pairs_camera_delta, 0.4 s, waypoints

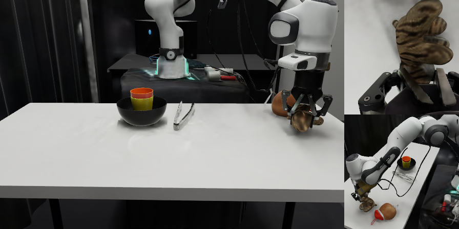R 389 25 878, 0 94 35, 91 14 -39, 51. Camera 373, -1 -94 -34

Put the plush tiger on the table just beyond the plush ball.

position x=+2 y=+12 z=+4 rotation rx=-0.1 ry=-0.5 rz=-0.1 grip=-40
